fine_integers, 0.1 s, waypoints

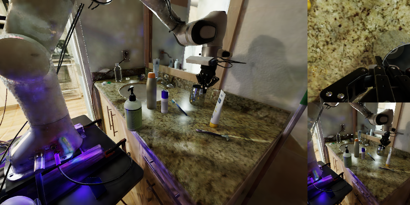R 620 -287 98, -1 -3 -100, 34 94 -4, 5. Camera -18 -507 327, 66 61 -44, 68 -73 2
61966,-28689,9838,-5388,-30866,564,460

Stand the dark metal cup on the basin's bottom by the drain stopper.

61913,-28654,14110,-5323,-30860,592,13
